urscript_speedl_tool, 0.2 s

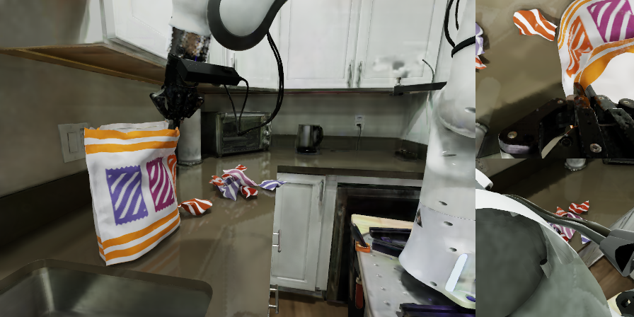R -156 47 566, -29 91 30, -70 1 -71, 6. Camera 308, 0 21 98, 100 -1 0

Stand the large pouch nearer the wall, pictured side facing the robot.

speedl(in_tool([0.012, 0.001, 0.025, 0.00, 0.00, 0.00]), a=5)
rq_move(254)
